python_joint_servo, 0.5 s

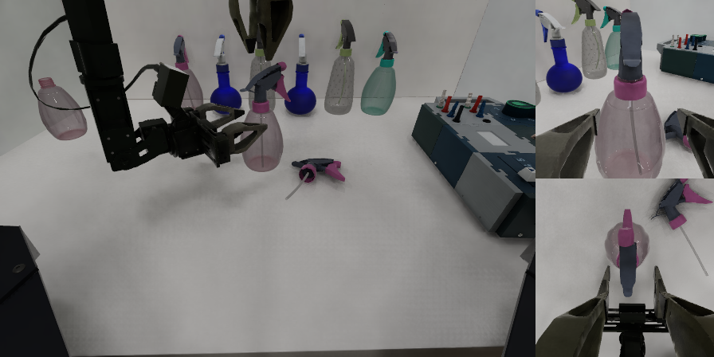R joints 45 21 -11 -1 79 98, 341 10 221, -2 0 -100, -82 -58 1, 44. L joints -25 46 49 28 -94 1, 326 28 101, 56 -83 -5, -83 -56 1, 68. Camera -116 -8 310, 80 1 -60, 1 -100 -1
right.servo_j([0.781, 0.374, -0.191, -0.016, 1.374, 1.716])
right.gripper.move(0.044)
left.servo_j([-0.433, 0.801, 0.851, 0.492, -1.637, 0.010])
left.gripper.move(0.068)

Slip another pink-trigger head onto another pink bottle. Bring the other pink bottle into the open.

right.gripper.move(0.045)
left.servo_j([-0.453, 0.798, 0.801, 0.472, -1.592, -0.015])
